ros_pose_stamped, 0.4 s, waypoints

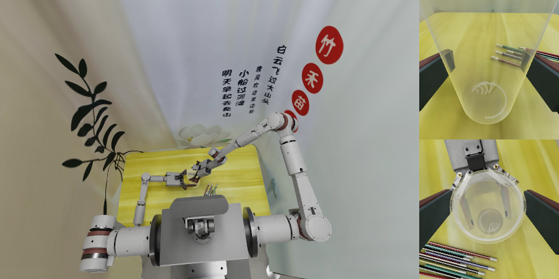R 385 67 175, 13 57 -81, 97 -23 -1, 70. L 385 52 70, 2 -94 -33, -100 -2 0, 70. Camera -81 -24 1352, 51 -3 -86, -8 -100 -1
right_pose: {position: {x: 0.3855, y: 0.0671, z: 0.1748}, orientation: {x: -0.748, y: -0.588, z: -0.239, w: 0.193}}
right_gripper: {position: 0.0704}
left_pose: {position: {x: 0.3850, y: 0.0523, z: 0.0699}, orientation: {x: 0.582, y: -0.574, z: 0.412, w: 0.404}}
left_gripper: {position: 0.0704}

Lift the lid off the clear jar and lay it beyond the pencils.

right_pose: {position: {x: 0.3861, y: 0.0658, z: 0.1751}, orientation: {x: -0.648, y: -0.697, z: -0.210, w: 0.222}}
right_gripper: {position: 0.0300}
left_pose: {position: {x: 0.3860, y: 0.0530, z: 0.0685}, orientation: {x: 0.584, y: -0.573, z: 0.412, w: 0.400}}
left_gripper: {position: 0.0297}
